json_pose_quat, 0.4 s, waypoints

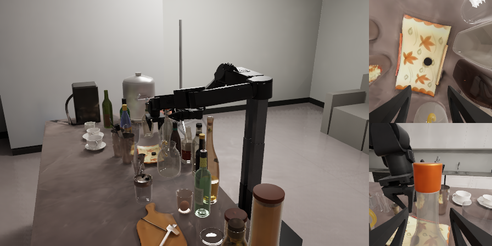R 425 -164 237, 99 13 11, 13 -99 0, 58. L 532 -96 184, 2 -17 -98, -100 -5 -1, 51. Camera 1002 1680 887, -33 -88 -34, -94 35 0
{"right": {"position": [0.425, -0.164, 0.237], "rotation": [0.048, -0.665, -0.046, -0.743], "gripper": 0.058}, "left": {"position": [0.532, -0.096, 0.184], "rotation": [0.055, 0.721, -0.687, 0.068], "gripper": 0.051}}

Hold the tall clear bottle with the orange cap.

{"right": {"position": [0.429, -0.162, 0.241], "rotation": [0.050, -0.663, -0.043, -0.745], "gripper": 0.060}, "left": {"position": [0.512, -0.102, 0.251], "rotation": [0.062, 0.646, -0.756, 0.084], "gripper": 0.052}}
